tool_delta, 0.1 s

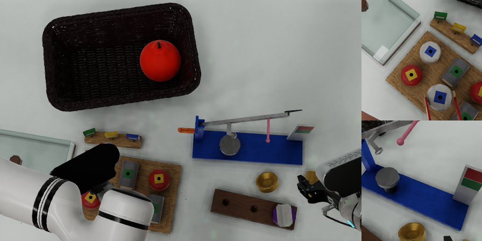R 245 938 179, -20 86 48, 92 0 38, 43. L -91 888 104, -8 98 15, 87 0 49, 43. Camera 1025, 0 96 29, 100 0 0

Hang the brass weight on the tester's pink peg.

R496507497499499501499 L500500500500500500491
